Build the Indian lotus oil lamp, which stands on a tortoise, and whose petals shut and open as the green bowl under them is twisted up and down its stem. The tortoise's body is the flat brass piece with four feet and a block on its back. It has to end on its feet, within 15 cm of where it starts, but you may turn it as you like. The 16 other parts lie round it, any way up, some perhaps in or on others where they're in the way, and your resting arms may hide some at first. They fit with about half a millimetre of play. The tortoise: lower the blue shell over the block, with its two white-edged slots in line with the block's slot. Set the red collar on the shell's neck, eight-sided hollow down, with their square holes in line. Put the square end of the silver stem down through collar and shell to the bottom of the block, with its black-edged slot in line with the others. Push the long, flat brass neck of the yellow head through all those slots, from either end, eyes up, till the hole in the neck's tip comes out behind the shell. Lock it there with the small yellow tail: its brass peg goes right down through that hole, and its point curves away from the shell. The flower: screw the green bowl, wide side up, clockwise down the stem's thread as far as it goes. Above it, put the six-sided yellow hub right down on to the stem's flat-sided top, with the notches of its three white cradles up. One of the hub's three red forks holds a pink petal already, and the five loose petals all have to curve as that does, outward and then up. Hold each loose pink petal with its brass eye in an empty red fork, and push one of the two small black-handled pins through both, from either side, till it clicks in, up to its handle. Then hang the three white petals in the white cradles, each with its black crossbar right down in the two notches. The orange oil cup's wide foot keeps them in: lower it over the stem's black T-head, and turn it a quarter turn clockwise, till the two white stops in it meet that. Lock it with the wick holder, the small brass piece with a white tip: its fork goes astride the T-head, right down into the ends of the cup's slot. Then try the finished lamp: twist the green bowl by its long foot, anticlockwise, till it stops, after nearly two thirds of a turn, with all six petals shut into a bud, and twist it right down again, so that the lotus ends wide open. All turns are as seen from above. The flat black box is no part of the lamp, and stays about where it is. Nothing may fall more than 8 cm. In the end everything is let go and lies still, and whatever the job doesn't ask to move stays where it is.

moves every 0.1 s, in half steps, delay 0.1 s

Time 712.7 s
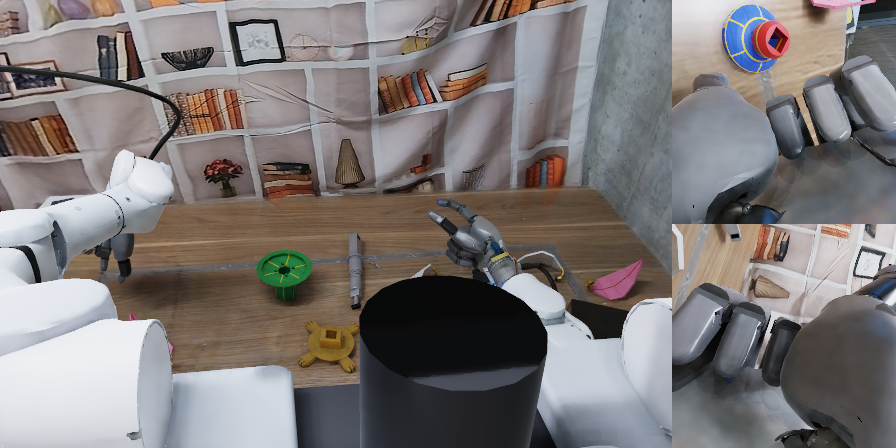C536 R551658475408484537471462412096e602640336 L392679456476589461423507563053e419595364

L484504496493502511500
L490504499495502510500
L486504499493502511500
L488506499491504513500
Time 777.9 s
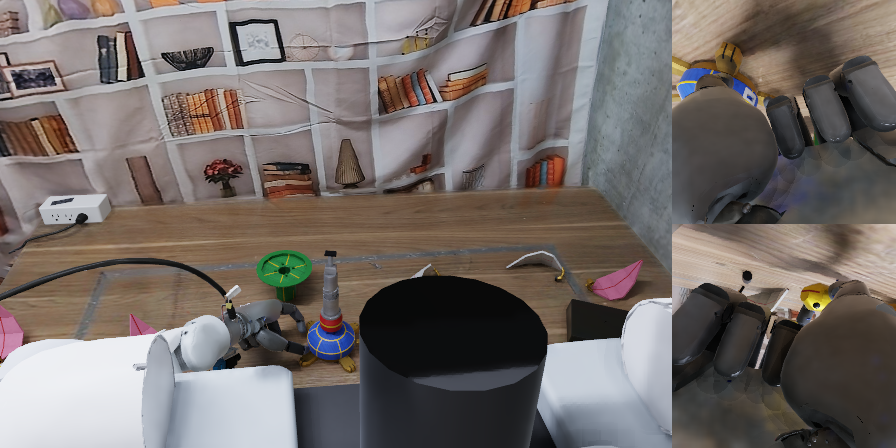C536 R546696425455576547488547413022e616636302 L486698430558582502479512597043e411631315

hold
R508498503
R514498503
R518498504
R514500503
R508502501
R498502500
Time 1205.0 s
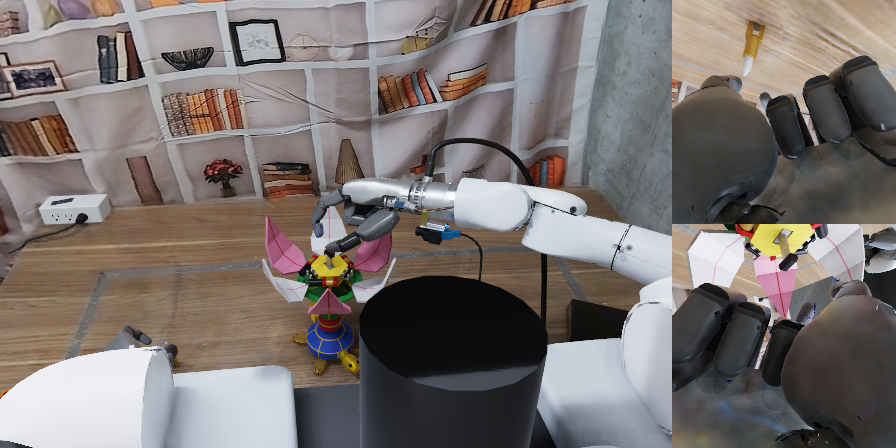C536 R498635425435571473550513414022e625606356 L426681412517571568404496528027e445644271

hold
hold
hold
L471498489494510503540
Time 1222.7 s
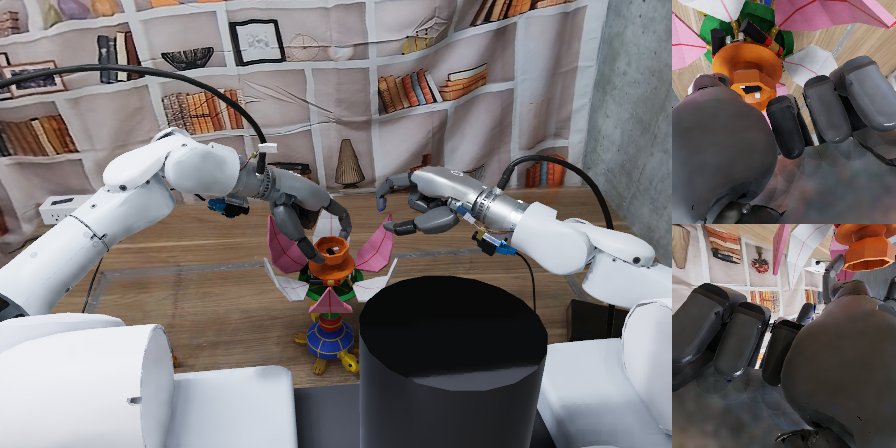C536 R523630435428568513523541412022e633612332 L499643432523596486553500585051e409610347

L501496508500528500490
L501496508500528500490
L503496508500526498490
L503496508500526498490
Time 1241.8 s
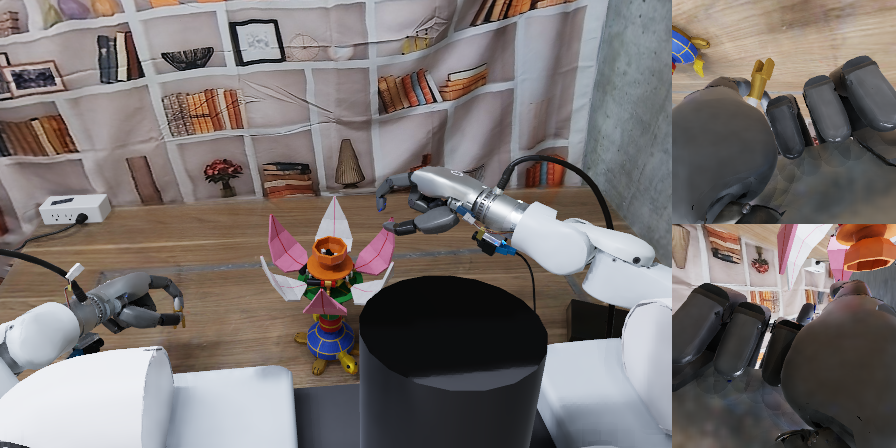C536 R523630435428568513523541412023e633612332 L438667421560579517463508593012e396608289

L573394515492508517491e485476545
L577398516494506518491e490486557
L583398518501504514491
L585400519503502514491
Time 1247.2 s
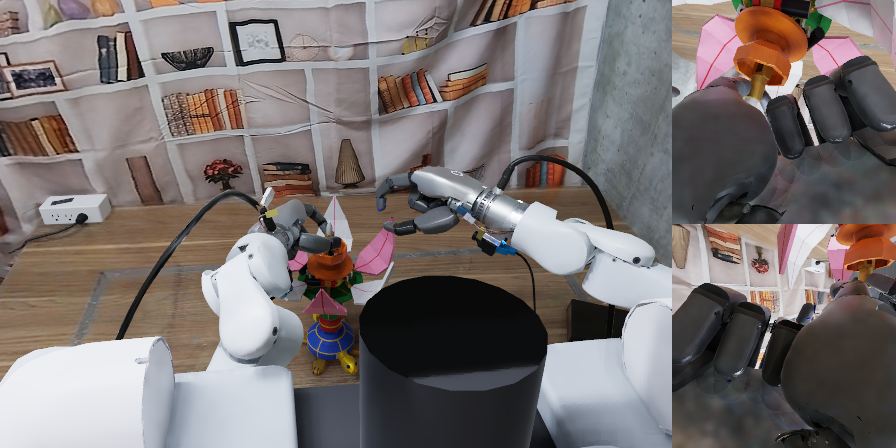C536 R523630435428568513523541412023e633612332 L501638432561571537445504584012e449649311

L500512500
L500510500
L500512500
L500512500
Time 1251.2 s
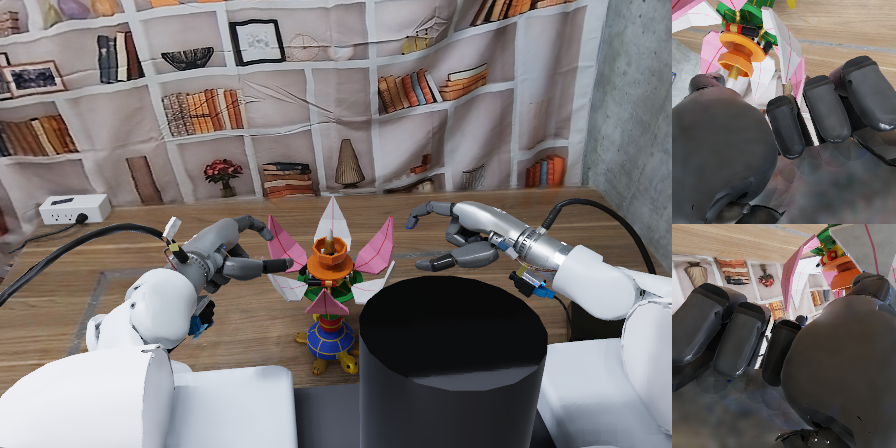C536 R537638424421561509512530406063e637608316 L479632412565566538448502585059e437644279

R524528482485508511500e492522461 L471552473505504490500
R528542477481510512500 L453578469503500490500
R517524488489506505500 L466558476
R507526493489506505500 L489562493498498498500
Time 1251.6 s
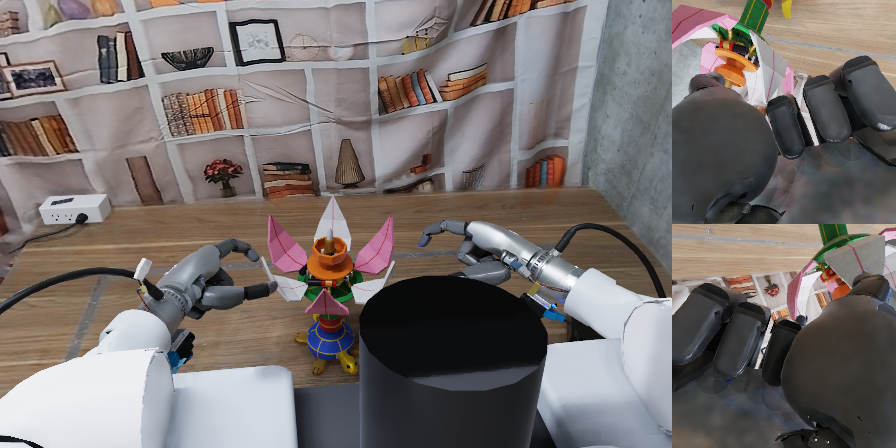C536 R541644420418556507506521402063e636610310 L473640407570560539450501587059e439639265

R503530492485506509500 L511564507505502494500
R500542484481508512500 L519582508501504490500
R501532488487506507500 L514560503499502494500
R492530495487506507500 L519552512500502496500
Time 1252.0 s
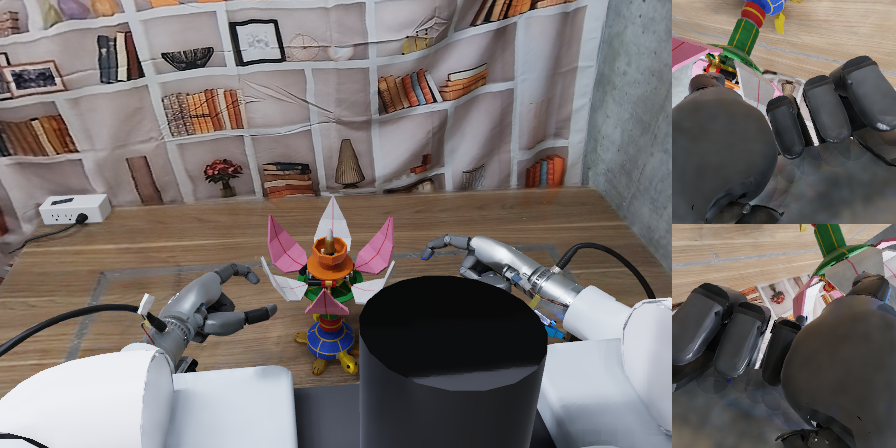C536 R542650418415552506500512401063e635612307 L474651408572557540451501587059e441638262

R484530502483506508500 L528554523505502494500
R478534502481506510500 L531568527503502492500
R482518500489504507500 L524546519
R473522505487504507500 L526542523
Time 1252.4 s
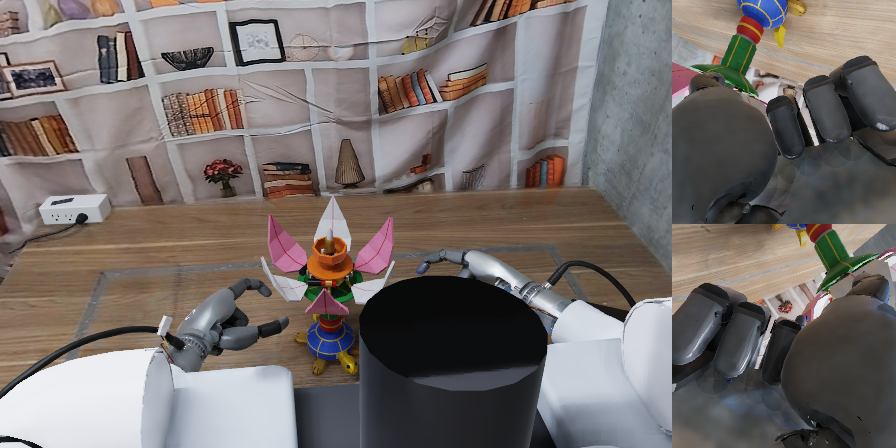C536 R539656419412548505495501400063e633616307 L478662412574554541451500587059e443641266

R461528512483506508500 L533546531502502496500
R452534513481506510500 L541558534503504494500
R465520507487502507500 L528540523
R463518512489502505500 L528538525
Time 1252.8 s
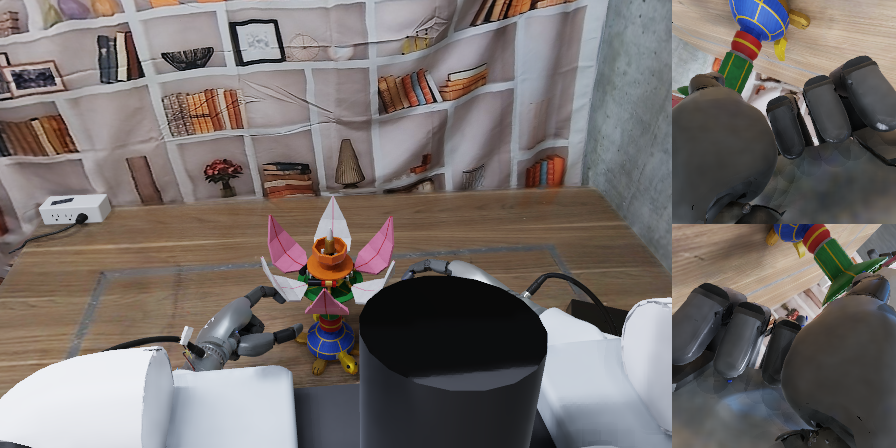C536 R534661421410543504491490401063e630622309 L482670417575552541452499588059e444644272

R453522523487504507500 L533542533502500496500
R446524521487504507500 L539548534
R462518516489502505500 L530536525
R468514515492502503500 L519516512
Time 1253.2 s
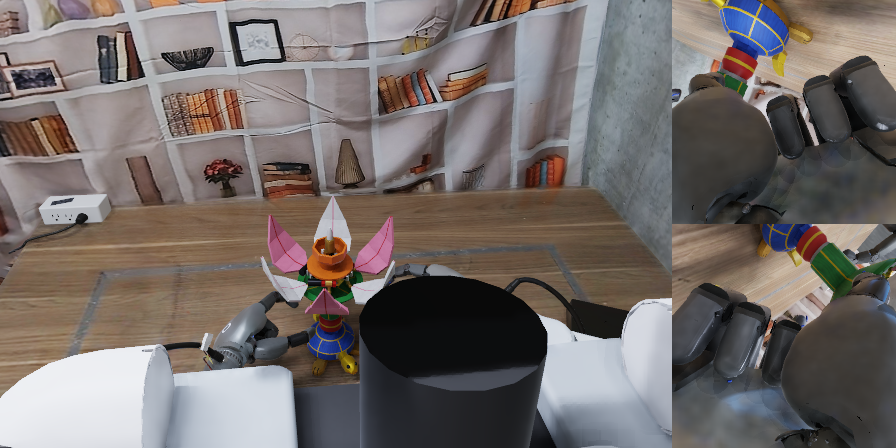C536 R524666424408539502490481402063e624629313 L488679423576550542452499588059e447646279

R474512519494502501500 L510504503
R474510516496502502500 L506500499
R478508514496502502500 L504500498
R483508510 L504502498
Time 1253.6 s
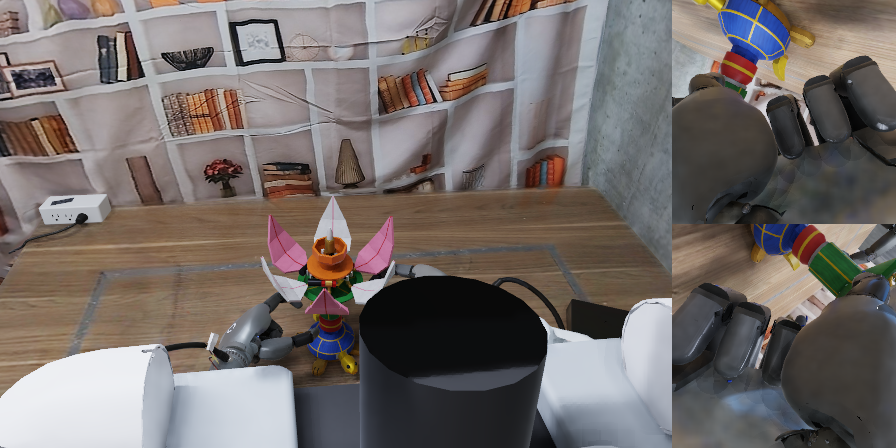C536 R519668427407538502488476404063e620633316 L489680424576550542452499588059e447647281

R487506511498500502500 L504502498
R489506509496500502500
R489506509
R487506509
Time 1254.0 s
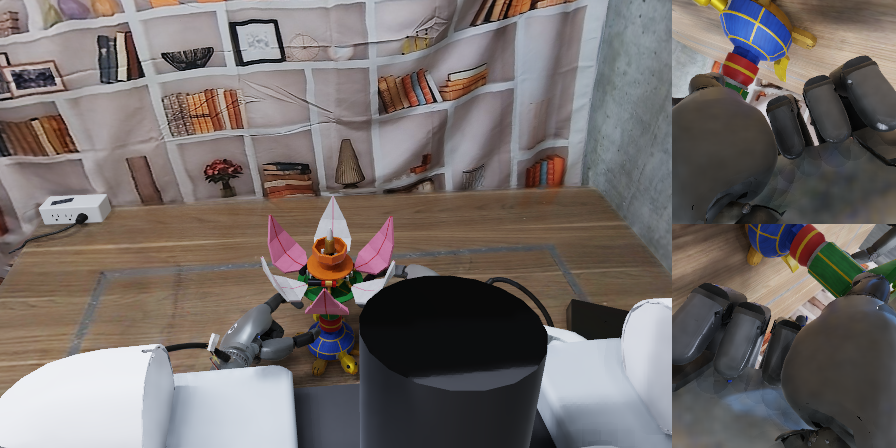C536 R516669429407537501488474404063e617634318 L489680424576550541452500588059e447647281

R489506507498500500500
R496504504
hold
hold
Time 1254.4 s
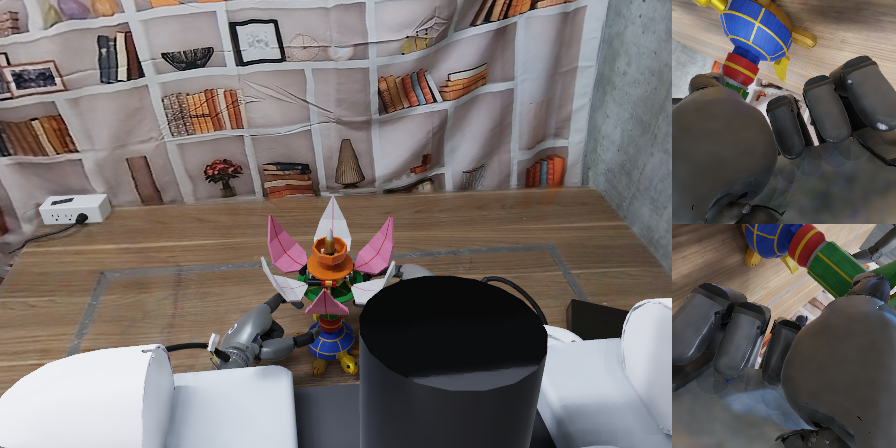C536 R515670430407537501488473404063e615636319 L489680424576550541452500588059e448647281

hold
R478508496500514500500 L519510512500502500500
R462516494500524500500 L534518522
R456512481498516504500 L532512519
R465512484498514502500 L523508514
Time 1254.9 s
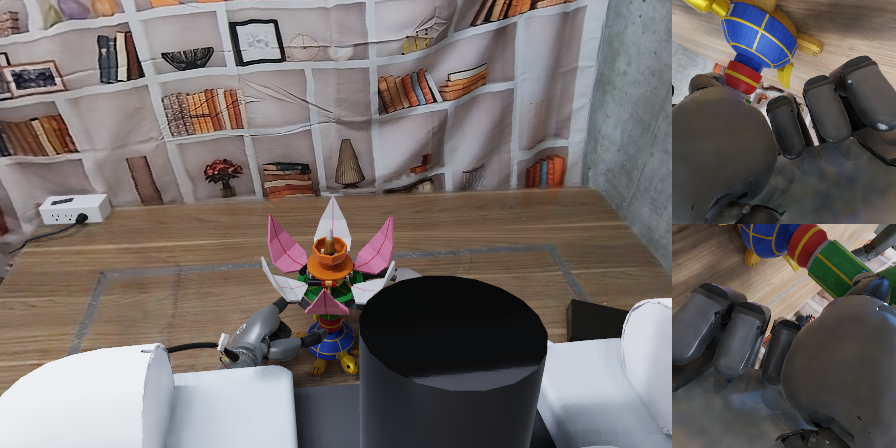C536 R511671430408537511478473406063e611639317 L493683426577550541453500588059e449648284

R473510493500516500500 L517510514502502500500
R473508489498512502500 L513510511
R479508494498514502500 L513506509
R482506498500516500500 L511506507
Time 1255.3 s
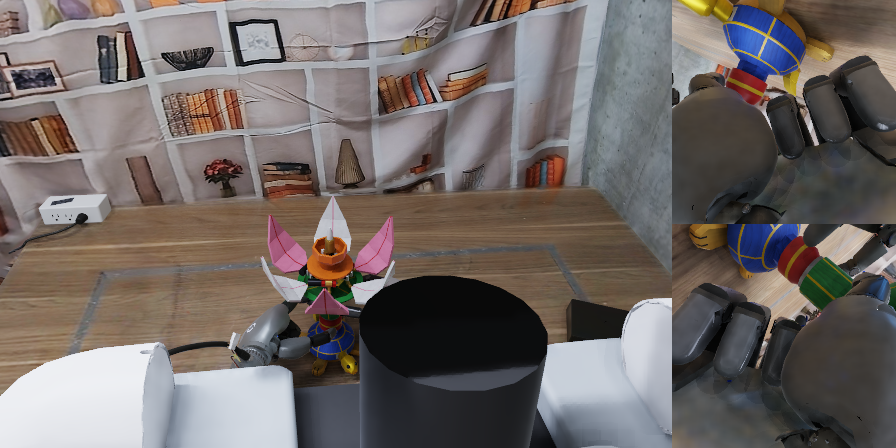C536 R506673429409536521468473409063e604643314 L497684429577550540454499589059e450649287

R480504496500514500500 L511506507
R484504496500514500500 L509506507
R484504498500514500500 L509504507
R482508498498514500500 L509506507
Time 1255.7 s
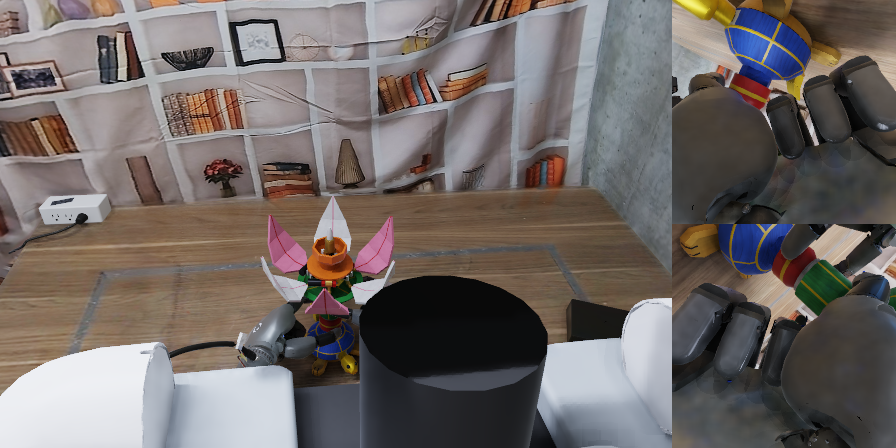C536 R503673430412536531458473413063e597646312 L499686430577550540454499589059e451649288

R488508499498510500500 L508504505
R492506497 L504502502
R500504500
R500502500500500500463 L498500502500500500460
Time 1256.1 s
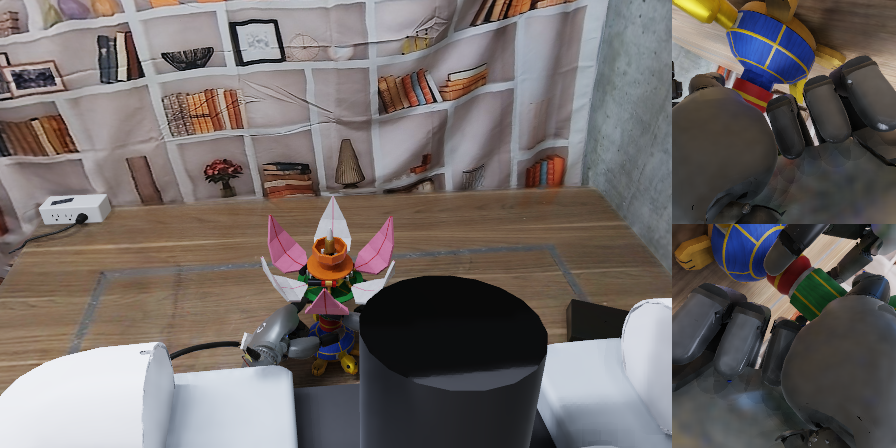C536 R501674430414536536453473416063e592648311 L500686430577549540454499589059e452649289

R500502500500500500463 L498498502500500500460
R502502500500500500488 L500500500500500500464
R502502500500500500489 L498500502500498500465
R502502500500500500489 L498500502500498500465
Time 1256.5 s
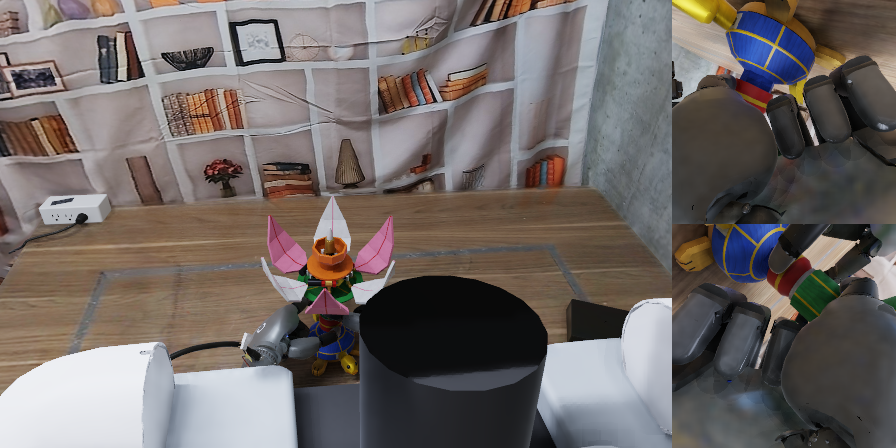C536 R501674430414536536453472416042e593648311 L500687430577549540454499589039e452649289

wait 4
R506498503500484500490
R509496507500470500490
R511494509500466498490
R509494509502466498490
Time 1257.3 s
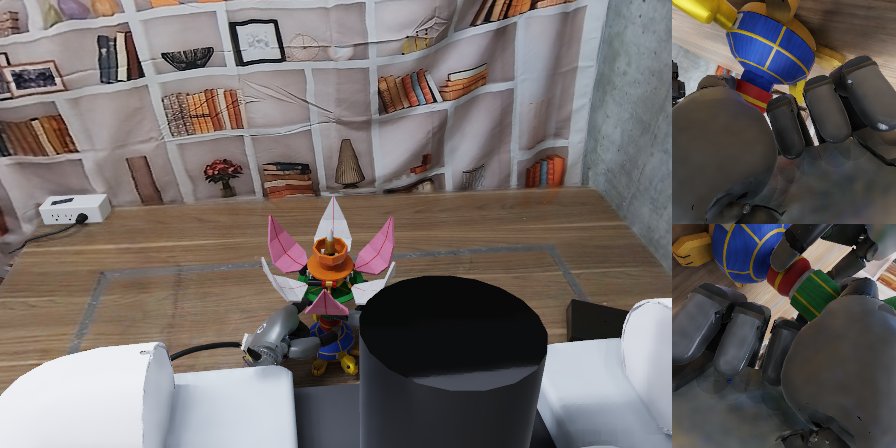C536 R501674430409536523466472410042e599645315 L500687430577549541454499589039e452649289

R507494509502466500490
R507494509502466500490
R505496507502466498490
R502498504502466498490
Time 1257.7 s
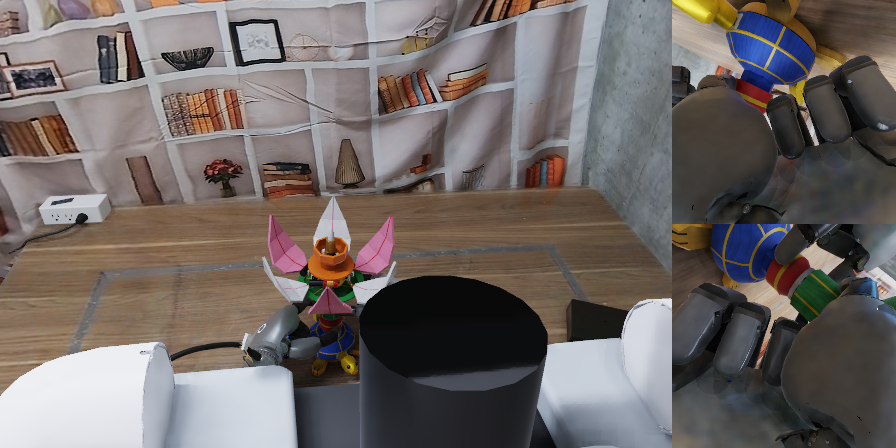C536 R502674430407536499491472405042e608640324 L500687430577549541454499589039e452649289

R502498504502464500490
R503498506502464500490
R501496506500464498490
R499494506500464498490
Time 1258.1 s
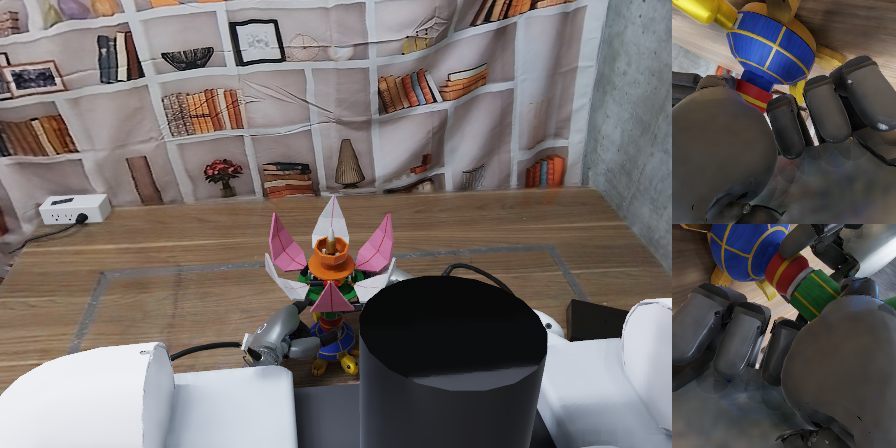C536 R502674430410536475515472405042e609636335 L500687430577549541454499589039e452649289

R499494508502464500490
R499496508502464500490
R499496508500464500490
R499496508500466500490
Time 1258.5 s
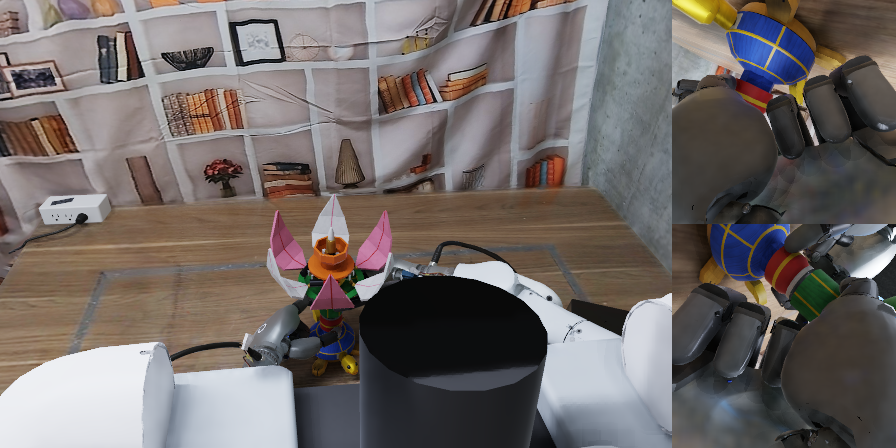C536 R502673430420536452540472413042e604633348 L500687430577549541454499589039e452649289

R499498506502466500490
R499502506500464500490
R499502506500478500490
R499502506
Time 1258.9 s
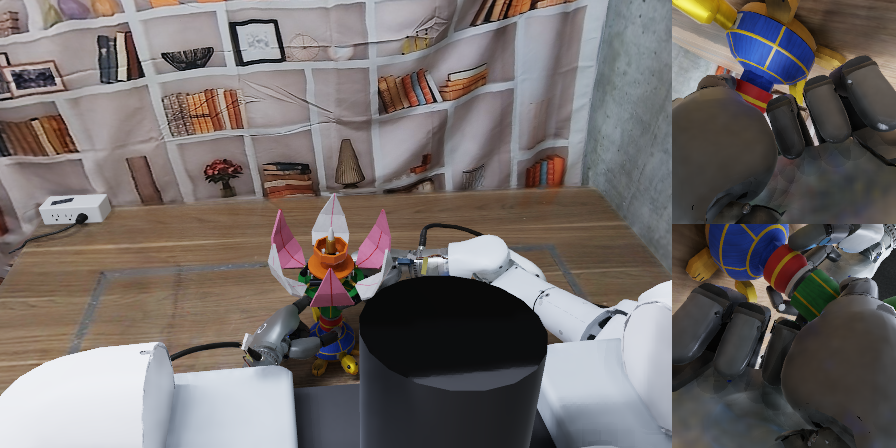C536 R502673430434536434560473425042e591628363 L500687430577549541454499589039e452649289

R500500502500500500527
R502502502500500500527
R502502502500516500515
R500500500500530500500
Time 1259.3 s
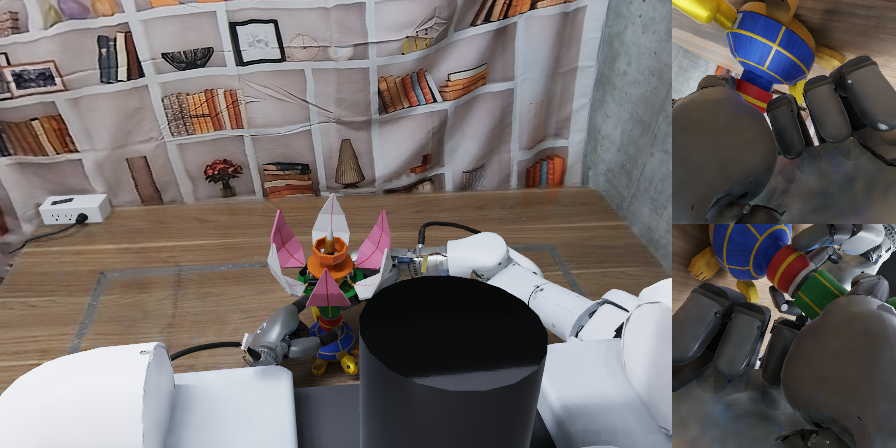C536 R502674432433536436558473424062e590628364 L500687430577549541454499589039e452649289

R500498484500532500500
R490490481502532502500
R490488483502532502500
R491490485502532502500
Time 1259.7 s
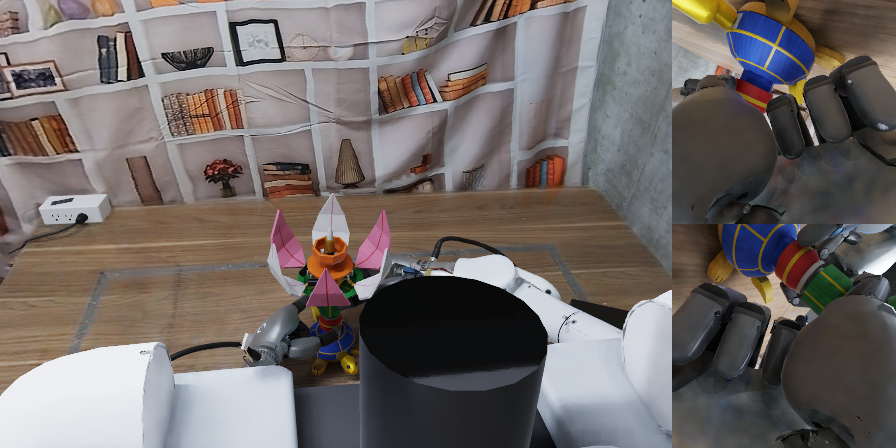C536 R503674433419537455537472411063e604633349 L500687430577550541454499589039e452649289

R493492487502532502500
R495492487500534502500
R493492487500534502500
R489490487500532502500
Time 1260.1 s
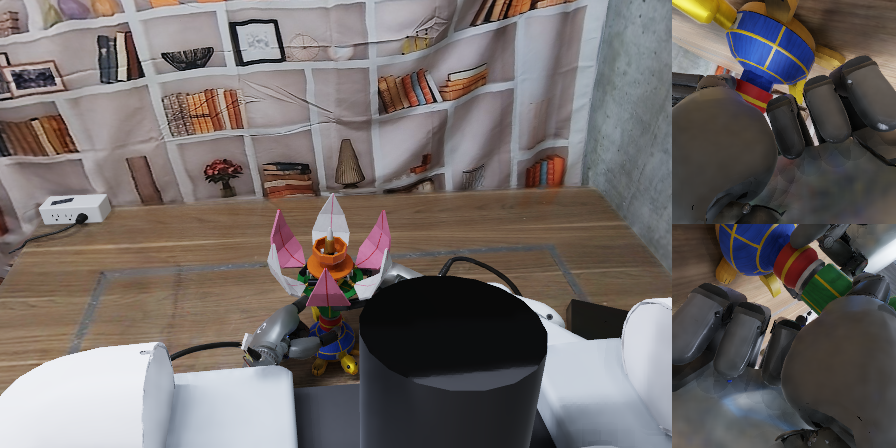C536 R503674432410537477513472405063e609636335 L500687430577550541454499589039e452649289

R491490489500534502500
R493490491500534502500
R489494487500534502500e483520452
R487496485502534502500
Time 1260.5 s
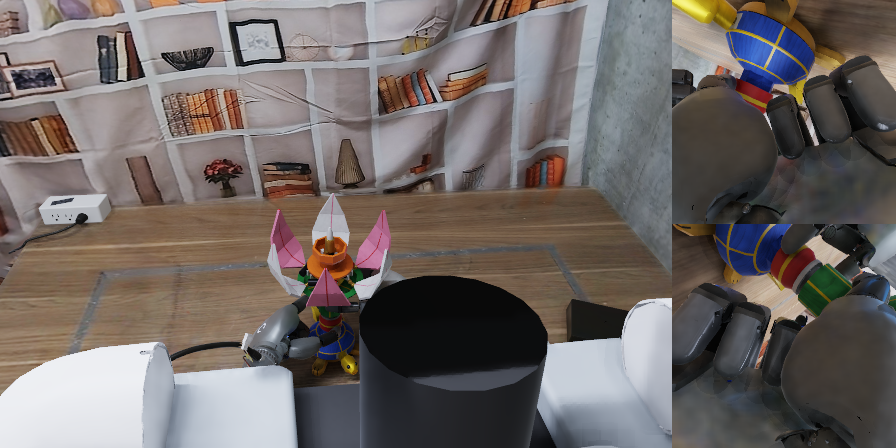C536 R503674432407537502487473405063e608640324 L500687430577549541454499589039e452649289

R486496482500532502500
R487498487498532504500
R491496491500534502500
R491500491500534502500
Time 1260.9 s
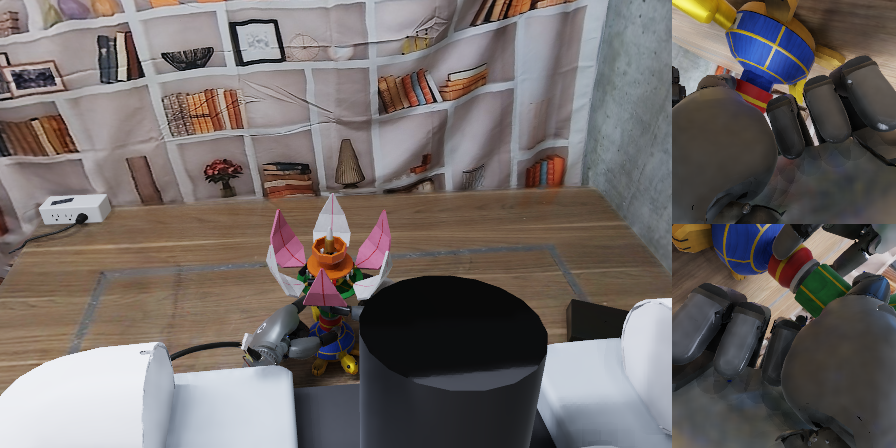C536 R502673431411537526463473411063e600645316 L500687430577549541454499589039e452649289

R491500491498518502500
R491502491
R498498500500500502463
R498496500500500502463
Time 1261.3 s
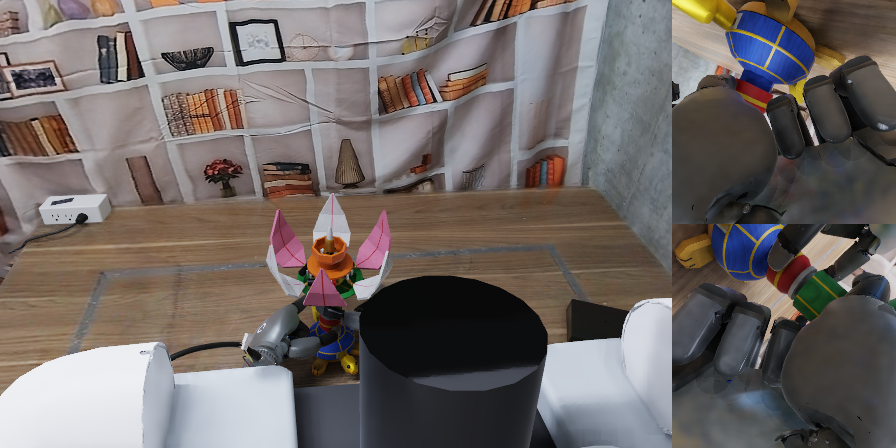C536 R501674430414537536453473416053e594647312 L500687430577549541454499589039e452649289

R498498500500500500488
R500498500500500500489
R500498500500500500490
R500498500500500500490
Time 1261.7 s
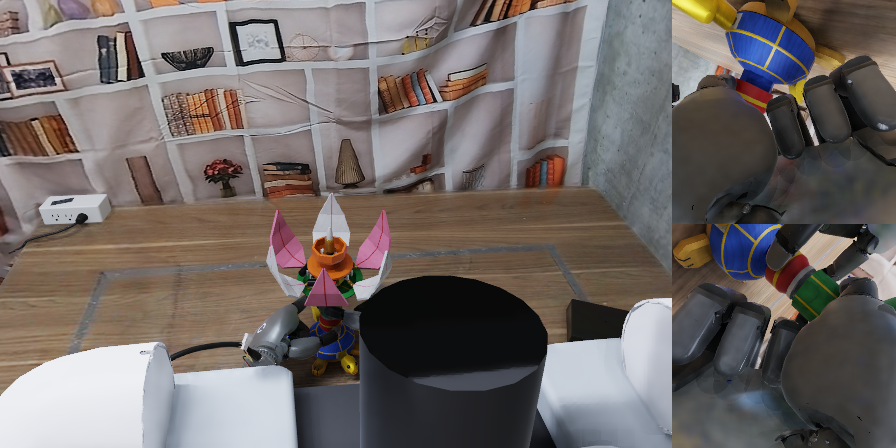C536 R501673430414537536453472416042e594647312 L500687430577549541454499589039e452649289

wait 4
R504498504502486500490
R509496507500470500490
R511496509500464500490
R509494509502466500490
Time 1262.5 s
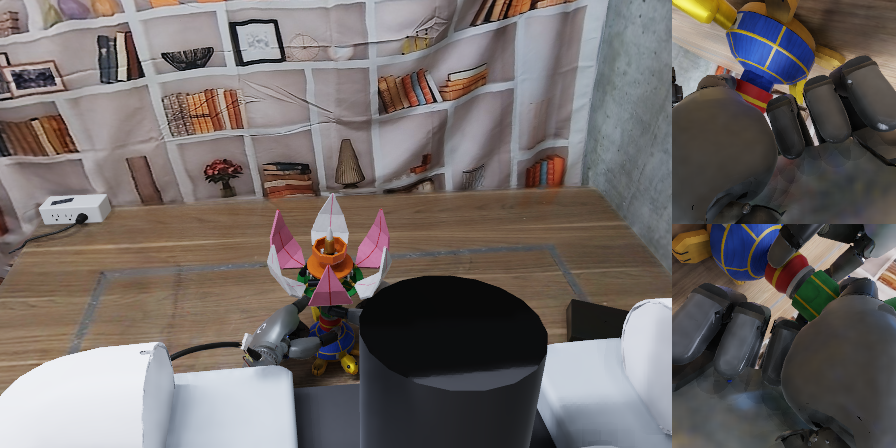C536 R501673430410536523466472410042e600645316 L500687430577549541454499589039e452649289

R507496509502466500490
R507496511502466498490
R505498509502466498490
R502498504502464500490
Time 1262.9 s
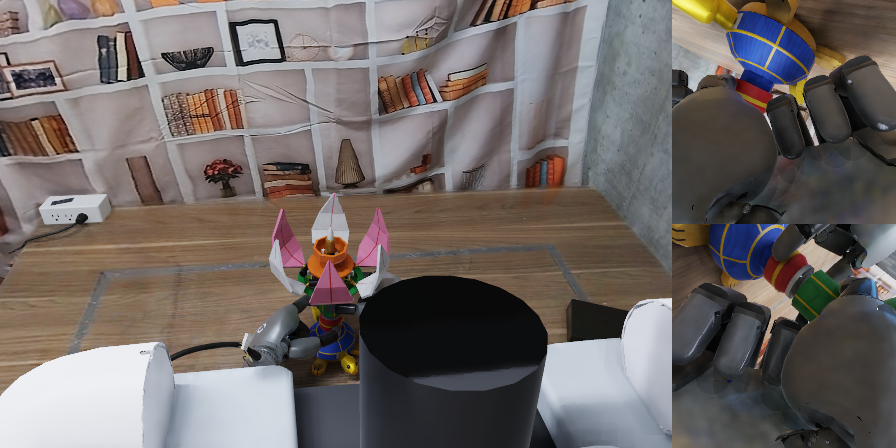C536 R502673430407536499490472405042e609639324 L500687430577549541454499589039e452649289

R503498506502464500490
R503498506502464500490
R501496506502466500490
R499496508500466498490
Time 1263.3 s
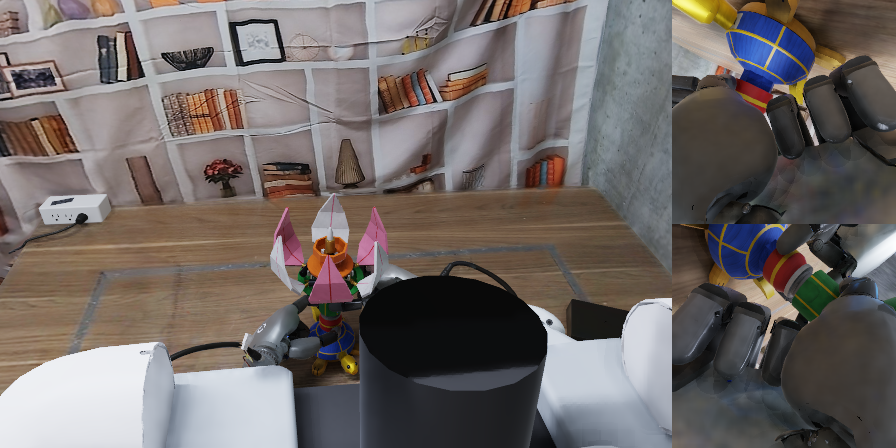C536 R502673430410536475516472405041e610635335 L500687430577549541454499589039e452649289

R499496508500464498490
R501496508502464500490
R501496508502464502490
R501496508500464500490
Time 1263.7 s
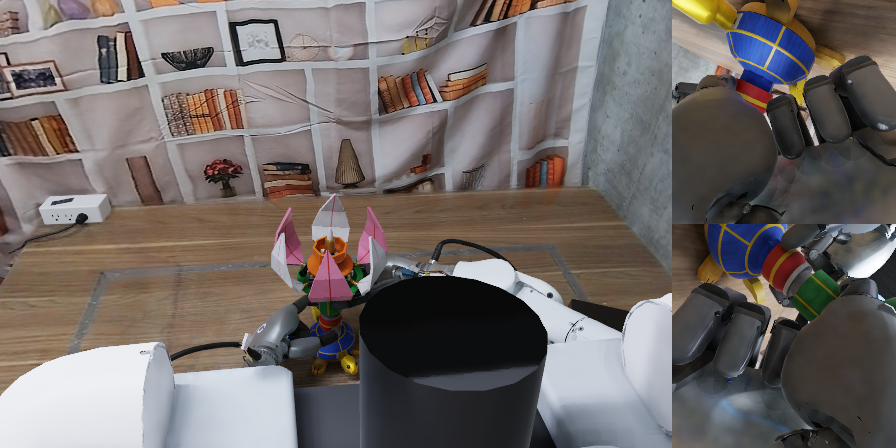C536 R502672430420536452539472412041e605632349 L500687430577549541454499589039e452649289

R501498506500464500490
R499500506500464500490
R499502506500480500490
R500502504
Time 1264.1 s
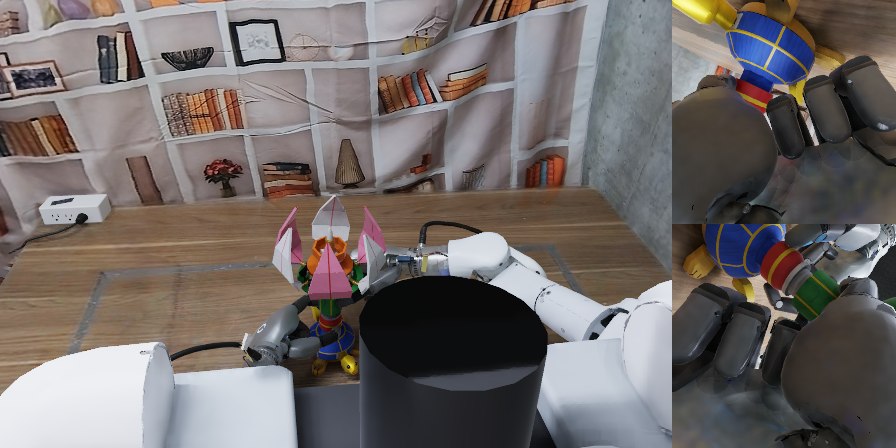C536 R502672431434536434560472425041e592628364 L500687430577549541454499589039e452649289

R502502502500500500528
R502502502500500500528
R504502502500516500515
R504502502500530500500
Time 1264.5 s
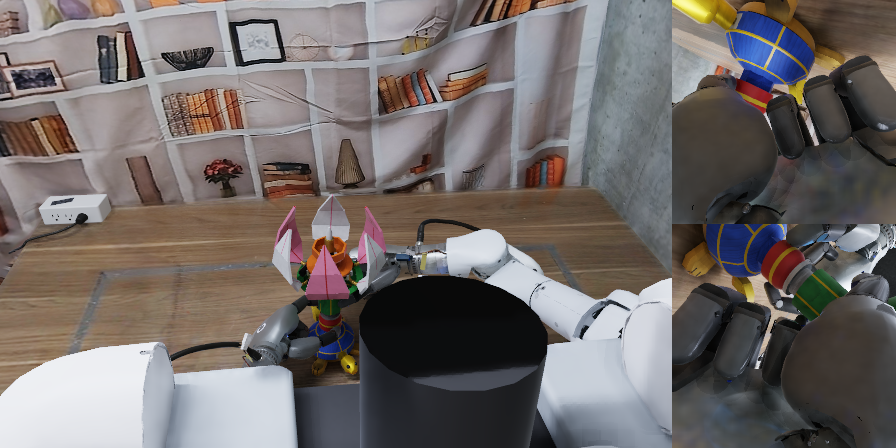C536 R502672432433536435559473424063e592627364 L500687430577549541454499589039e452649289

R503502486500534500500
R494496483500532502500
R494494483500532500500
R495494489500534500500
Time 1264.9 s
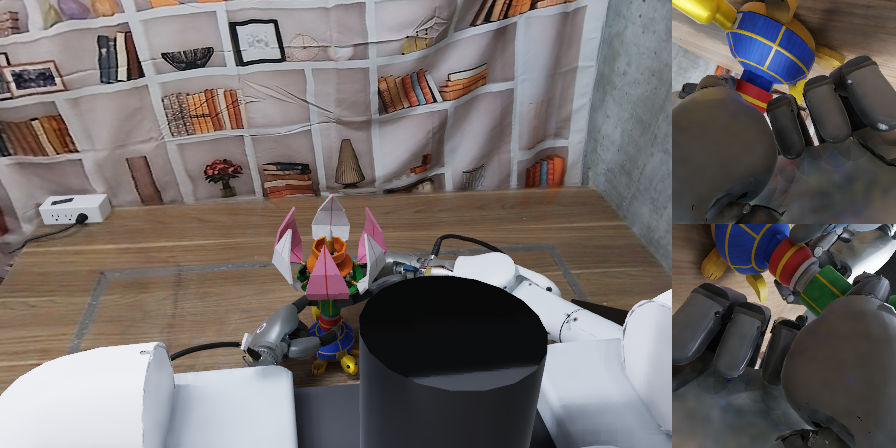C536 R503673432419536454537472412063e605632349 L500687430577549541454499589039e452649289

R495494487502534502500
R495496487502534502500
R495498489500534500500
R495494489500534500500
